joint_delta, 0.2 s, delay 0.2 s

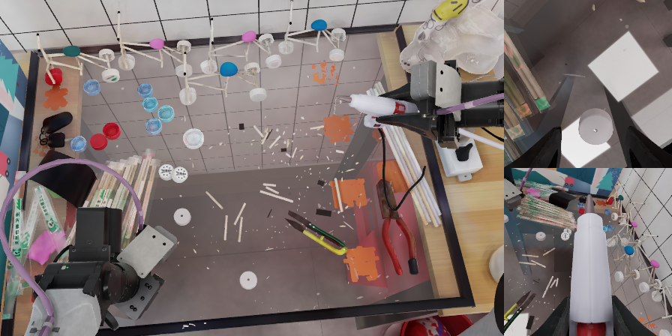R joints -17 103 95 -83 -65 -108, 358 -181 282, 26 87 -43, 95 -15 27, 24. L joints -3 70 30 -39 7 36, 198 200 43, 17 -13 -98, -63 -77 -1, 44. Camera 56 28 853, 38 -3 -93, -8 -100 0

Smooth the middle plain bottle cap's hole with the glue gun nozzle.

R500500500500500500486 L409613652474461291501
